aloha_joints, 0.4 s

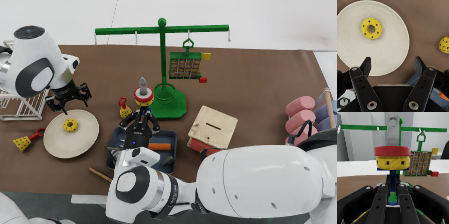R joints 60 15 17 -122 -98 91 135, 383 93 234, 99 -10 1, -10 -99 0, 12. L joints -43 -23 28 -140 14 118 -48, 422 362 153, -2 2 -100, 50 -87 -3, 74. Camera -14 -2 856, 52 2 -85, 3 -100 0
[-0.745, -0.403, 0.495, -2.440, 0.238, 2.062, -0.846, 0.85, 1.054, 0.253, 0.291, -2.123, -1.707, 1.597, 2.363, 0.14]

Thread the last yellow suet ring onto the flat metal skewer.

[-0.701, -0.397, 0.596, -2.520, 0.275, 2.178, -0.730, 0.86, 1.054, 0.253, 0.291, -2.123, -1.707, 1.597, 2.363, 0.00]
